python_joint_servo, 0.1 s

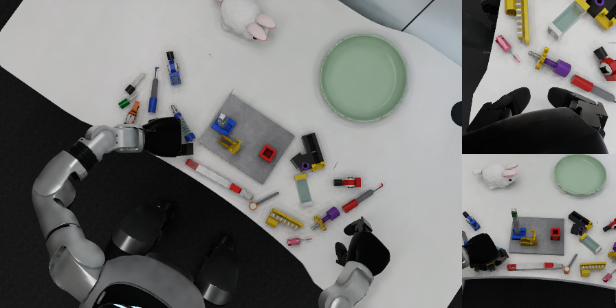R joints -6 -59 8 -1 -18 21 22, 288 -282 69, 1 34 -94, 100 -2 1, 21, tips -10 61 133, -11 91 131, -47 33 64. L joints -26 51 -39 22 58 -40 11, 276 155 10, 0 0 -100, 34 -94 0, 23, tips 5 66 124, 7 96 130, 44 39 55. Camera 242 -26 1392, 6 4 -100, 50 -87 0
right.servo_j([-0.098, -1.036, 0.147, -0.023, -0.321, 0.364, 0.385])
right.gripper.move(0.021)
right.move_thumb(-0.010, 0.061, 0.133)
right.move_index(-0.011, 0.091, 0.131)
right.move_middle(-0.047, 0.033, 0.064)
left.servo_j([-0.457, 0.890, -0.688, 0.391, 1.006, -0.698, 0.186])
left.gripper.move(0.023)
left.move_thumb(0.005, 0.066, 0.124)
left.move_index(0.007, 0.096, 0.130)
left.move_middle(0.044, 0.039, 0.055)

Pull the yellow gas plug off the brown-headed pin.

right.gripper.move(0.018)
left.servo_j([-0.449, 0.937, -0.652, 0.312, 0.930, -0.690, 0.102])
left.gripper.move(0.000)
left.move_index(0.007, 0.097, 0.131)
